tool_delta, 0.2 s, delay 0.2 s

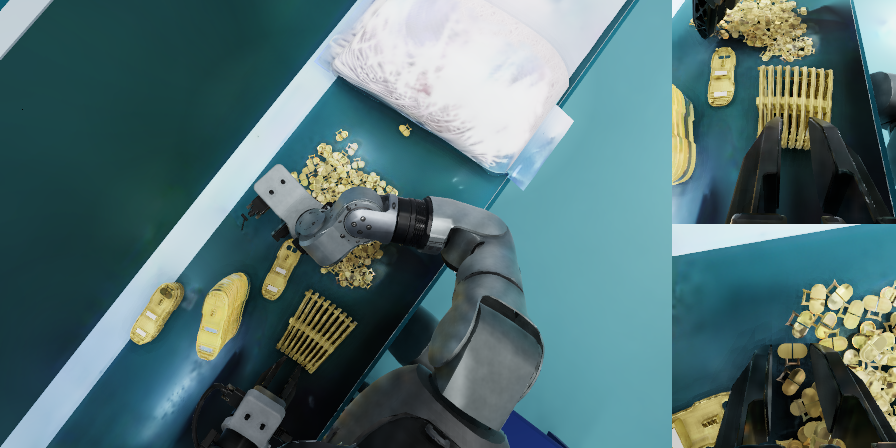R -63 747 115, -31 89 34, 75 0 67, 24. L -64 687 -109, 48 52 71, 83 -1 -55, 17. Camera 759, 0 99 13, 100 0 0

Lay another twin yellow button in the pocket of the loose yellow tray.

R500500501499500501489 L500500500500500500501
